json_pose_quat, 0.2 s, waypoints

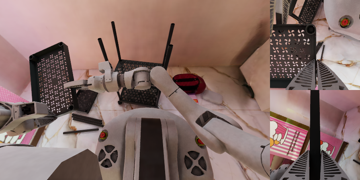R 314 377 556, -7 99 -13, 38 -9 -92, 36. L 182 435 503, 34 8 -94, -87 -34 -35, 3. Base. Head 5 56. Camera 39 32 950, 56 9 -83, 7 -100 -6
{"right": {"position": [0.314, 0.377, 0.556], "rotation": [0.652, -0.733, -0.167, -0.104], "gripper": 0.036}, "left": {"position": [0.182, 0.435, 0.503], "rotation": [0.132, -0.810, 0.559, -0.121], "gripper": 0.003}, "base": [0.000, 0.000, 0.000], "head": [0.096, 0.970]}

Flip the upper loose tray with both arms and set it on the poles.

{"right": {"position": [0.338, 0.364, 0.586], "rotation": [0.616, -0.742, -0.195, -0.181], "gripper": 0.000}, "left": {"position": [0.220, 0.429, 0.511], "rotation": [0.153, -0.779, 0.575, -0.200], "gripper": 0.000}, "head": [0.096, 0.968]}
